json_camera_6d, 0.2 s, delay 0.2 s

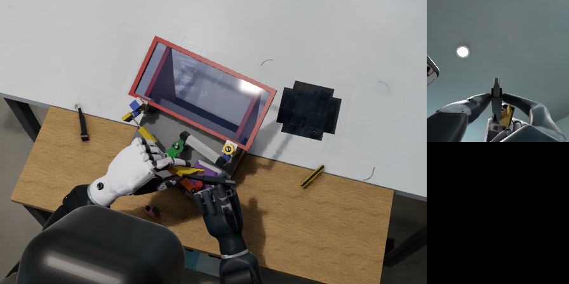R 12 72 1111, -22 -61 -76, -5 -77 63, 11, tips 1 93 167, 1 129 179, -12 97 120, -32 101 120, -51 103 119. L -54 54 1106, 93 -4 36, 26 -61 -75, 31, tips -13 107 156, -14 161 161, 5 116 106, 20 117 104, 41 119 105. Camera 1315, 0 -41 -91
{"right": {"position": [0.012, 0.072, 1.111], "rotation": [0.975, -0.172, -0.138, -0.047, -0.773, 0.633], "gripper": 0.011, "thumb": [0.001, 0.093, 0.167], "index": [0.001, 0.129, 0.179], "middle": [-0.012, 0.097, 0.120], "ring": [-0.032, 0.101, 0.120], "little": [-0.051, 0.103, 0.119]}, "left": {"position": [-0.054, 0.054, 1.106], "rotation": [-0.249, -0.794, 0.554, 0.259, -0.606, -0.752], "gripper": 0.031, "thumb": [-0.013, 0.107, 0.156], "index": [-0.014, 0.161, 0.161], "middle": [0.005, 0.116, 0.106], "ring": [0.020, 0.117, 0.104], "little": [0.041, 0.119, 0.105]}}

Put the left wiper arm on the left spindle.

{"right": {"position": [0.011, 0.072, 1.112], "rotation": [0.975, -0.175, -0.139, -0.048, -0.772, 0.634], "gripper": 0.000, "thumb": [0.001, 0.093, 0.167], "index": [0.001, 0.129, 0.179], "middle": [-0.012, 0.097, 0.120], "ring": [-0.032, 0.101, 0.120], "little": [-0.051, 0.103, 0.119]}, "left": {"position": [-0.054, 0.053, 1.108], "rotation": [-0.241, -0.790, 0.564, 0.256, -0.612, -0.748], "gripper": 0.013, "thumb": [-0.013, 0.111, 0.155], "index": [-0.013, 0.154, 0.160], "middle": [0.005, 0.116, 0.106], "ring": [0.020, 0.117, 0.104], "little": [0.041, 0.119, 0.105]}}
